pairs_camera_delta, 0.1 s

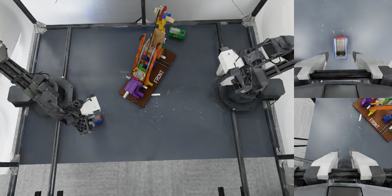R 261 -62 717, -47 39 79, -27 -92 29, 24. L -264 95 909, 25 18 95, 41 87 -27, 60. Camera 968, -1 -30 -95

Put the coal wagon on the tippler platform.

R: grip=+1 | L: position x=+0 y=+3 z=+10 rotation rx=-0.2 ry=-0.4 rz=-0.2 grip=+1
